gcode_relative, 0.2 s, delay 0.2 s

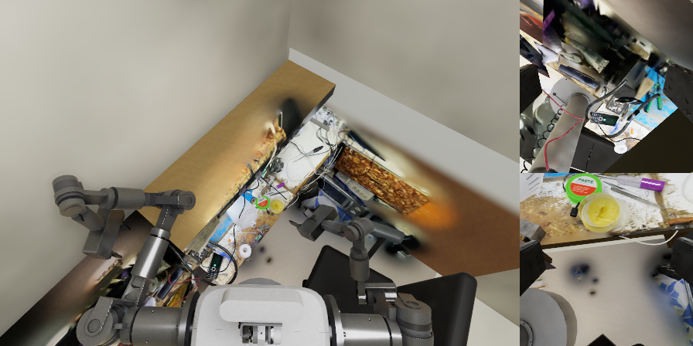R 460 -171 117, 47 49 -73, 73 -69 0, 94. L 256 510 343, -4 2 -100, 100 -2 -4, 94. Camera 26 6 1325, 48 1 -88, 3 -100 0

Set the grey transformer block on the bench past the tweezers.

T1 G91 G1 X-0.9 Y1.9 Z0.4 A0.4 B-0.1 C0.3 S89.3
